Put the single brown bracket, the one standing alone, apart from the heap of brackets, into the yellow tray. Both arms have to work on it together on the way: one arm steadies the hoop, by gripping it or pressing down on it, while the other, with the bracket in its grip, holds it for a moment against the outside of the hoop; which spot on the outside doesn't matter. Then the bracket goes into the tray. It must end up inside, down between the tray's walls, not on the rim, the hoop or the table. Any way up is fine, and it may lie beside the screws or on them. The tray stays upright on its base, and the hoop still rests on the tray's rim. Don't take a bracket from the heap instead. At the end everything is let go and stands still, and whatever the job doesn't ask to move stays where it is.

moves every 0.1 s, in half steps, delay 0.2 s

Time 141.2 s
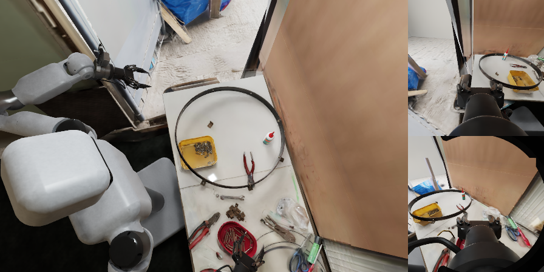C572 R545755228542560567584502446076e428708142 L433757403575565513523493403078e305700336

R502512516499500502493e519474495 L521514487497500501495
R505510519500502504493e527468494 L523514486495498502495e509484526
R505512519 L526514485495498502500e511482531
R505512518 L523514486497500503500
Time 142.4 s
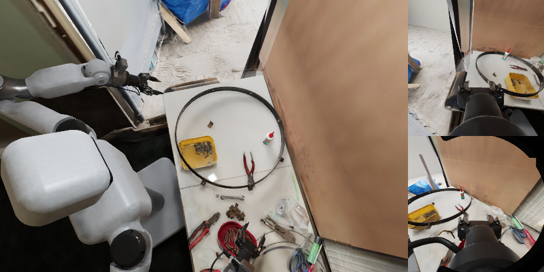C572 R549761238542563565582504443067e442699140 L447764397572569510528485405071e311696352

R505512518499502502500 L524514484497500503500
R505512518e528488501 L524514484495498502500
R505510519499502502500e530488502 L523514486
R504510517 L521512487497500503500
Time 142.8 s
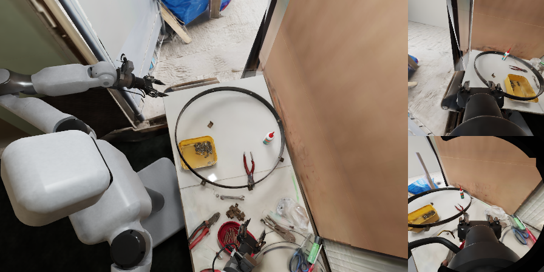C572 R550764241542564564581505442064e447699140 L452767395571570509530483406068e314696358

R503510519499500502494 L523512488495498502495
R503512519498502504494 L524512489497498503495
R505512518 L525514487497498503500
R506510520 L525512487497498503500
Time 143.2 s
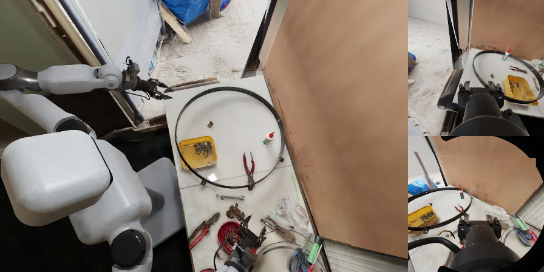C572 R551766245542566563580505441061e452697141 L457769393569571509532480407065e318696364

R506510520499502502500 L523512486497498503500
R507510518 L525512487497498503500
R505510519498500504500 L526512485497498503500
R504510517 L523510488497498503500
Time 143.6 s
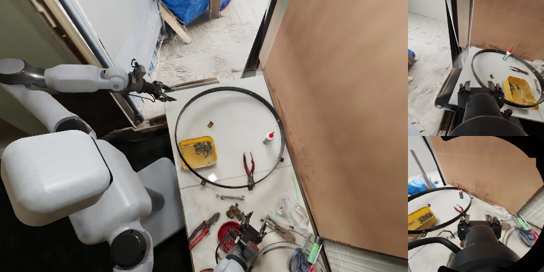C572 R553768248542567562579506439059e458698141 L462772390568573508534479408063e323697370

R508508517497502501493 L520510489497496503494
R508510517497502501493 L524512491497496503494
R505510519499502502495 L525514487497496503495
R505512518498502504500 L524512489498496504500
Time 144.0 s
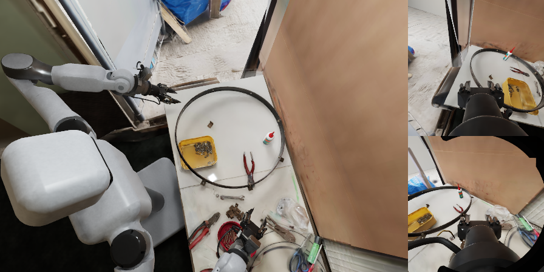C572 R554770252542568560579506439055e464698142 L466774388566575508537477410060e328697376

R507512518 L523512488498498504500
R508510517497502501500 L525512487497496503500
R508510517 L524514491496496505500
R505508519499500502500 L520512489497498503500
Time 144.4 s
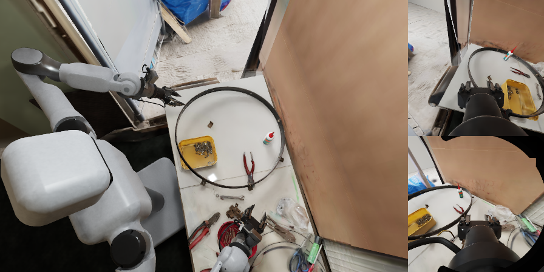C572 R556772255541570559578507437052e470698144 L471776386564576508540476411057e335698382

R505510518498502504493 L521512492498496504495
R508510517498502504493 L520516489498494506495
R505510518497502503500 L523514488498494506500
R509512515 L523516488498494506500
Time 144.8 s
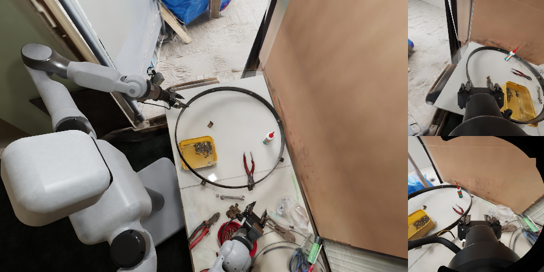C572 R557774259541571557577507436048e475698146 L476779384562578509543476413055e343698388

R506510520499502502500 L523516488498496506500
R508512517498502504500 L521516487497496507500
R505510518497502503500 L522516490499494506500
R507510514 L522510490500494504500
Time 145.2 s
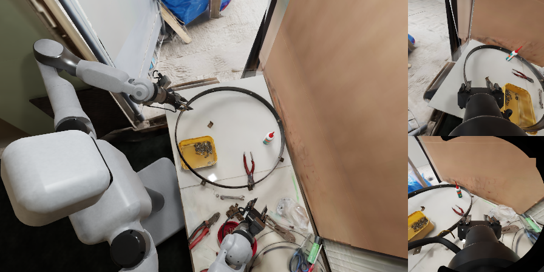C572 R558776263540573556575508435046e482698148 L481782381558581510548476416053e352698393

R505510518497500501494 L518514488498494506494
R508512517497502503494 L520514489499492506494
R506512520497504503495 L522516490499492506495e560490517
R507512518497504503500 L523516486499494508500e561488516
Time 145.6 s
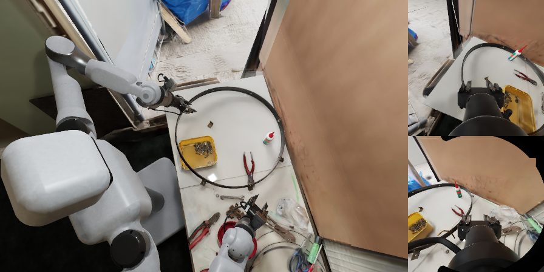C572 R559778266540574554574508434042e487698151 L485784379554583512553477418050e362699397

R506512520 L519516491500492509500
R509514519497502503500 L522514490499492506500
R508514517496502505500 L520514489499494506500
R507514518496502505495 L520516489499492508500
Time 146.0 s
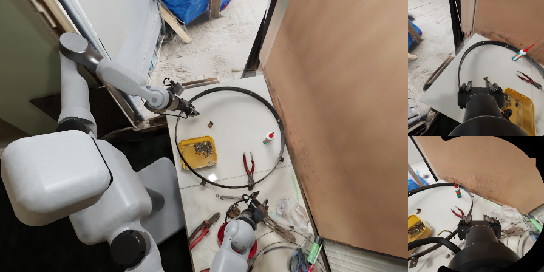C572 R561780270540576551573508432039e494698155 L489787376549586514559479422047e374698400

R510514522497504503495 L521518487499490508500
R509514526497504503500 L521518487501490507500
R508516523497504503500 L519518486500490509500
R510514522497504503500 L519518486499490508500
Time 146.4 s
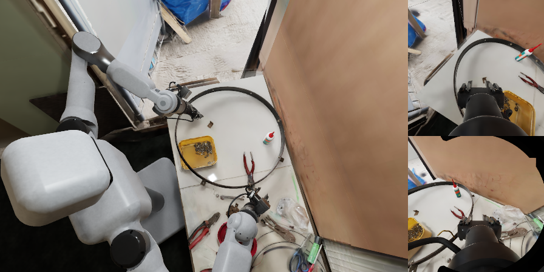C572 R563782275539579548571508430035e501698161 L493791374543589517565482426047e385698401

R509514519496502505500 L519516491499492506500
R509512519495502502500 L516516489500492509500e554494495
R509512519495504502500 L516516489500490509500e555494493
R506512522 L517512492501492507500
